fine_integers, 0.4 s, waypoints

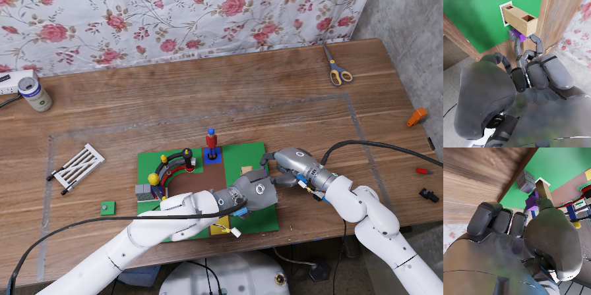R 478 -151 89, 5 46 -88, -100 6 -2, 19, tips -65 -151 223, -63 -180 226, -24 -140 128, -9 -151 127, 10 -155 115. L 375 -108 153, 25 -3 -97, 52 -84 16, 0, tips -58 169 200, -59 174 202, -31 151 116, -11 156 108, 6 158 101. Camera 112 38 1037, 45 -8 -89, -17 -98 0
47779,-15062,8899,-18782,19940,4424,1906,-6498,-15061,22348,-6312,-18031,22635,-2377,-14007,12762,-890,-15124,12686,1004,-15475,11525,37490,-10751,15297,28948,8508,3586,0,-5777,16898,20041,-5919,17443,20208,-3053,15118,11552,-1073,15588,10822,593,15821,10118

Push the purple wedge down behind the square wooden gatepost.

47335,-13583,6695,-18529,19794,5027,0,-6497,-15059,22349,-6311,-18029,22635,-2378,-14008,12759,-891,-15124,12686,1004,-15476,11525,37501,-10747,15294,28954,8505,3568,0,-5831,16817,20097,-5894,17378,20175,-3054,15119,11551,-1076,15592,10813,591,15826,10111
